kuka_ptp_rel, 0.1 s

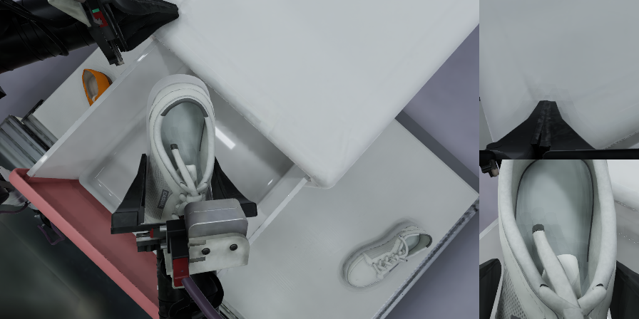R joints 46 104 140 -42 -2 14, 331 52 520, 67 73 -11, 69 -67 -26, 74. L joints -9 101 137 -44 14 4, 457 192 508, 90 -40 -15, -41 -91 -2, 0. Camera 364 -12 870, 4 4 -100, 68 -74 0

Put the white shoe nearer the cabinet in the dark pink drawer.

R: PTP_REL {A1 -0.46, A2 0.55, A3 -0.91, A4 -0.23, A5 -2.11, A6 -1.54}
R: GRIP(32.5)
L: PTP_REL {A1 0.04, A2 -0.03, A3 -0.03, A4 0.00, A5 0.14, A6 0.03}
